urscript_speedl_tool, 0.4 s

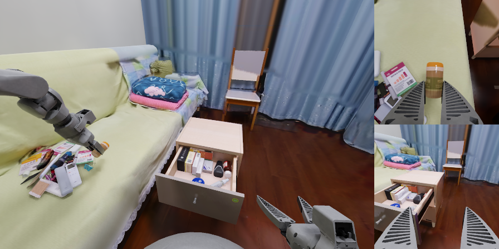R 298 457 300, 3 37 93, 100 -1 -3, 119. L -431 472 566, 2 92 40, 96 9 -25, 40. Base. Camera 887, 0 50 87, 100 0 0

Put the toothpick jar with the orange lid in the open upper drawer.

speedl(in_tool([0.000, 0.000, 0.000, 0.00, 0.00, 0.00]), a=5) # right
rq_move(1) # right
speedl(in_tool([0.218, 0.270, -0.003, -0.06, 0.16, 0.06]), a=5) # left
rq_move(183) # left
set_base([0.000, 0.000, 0.000])
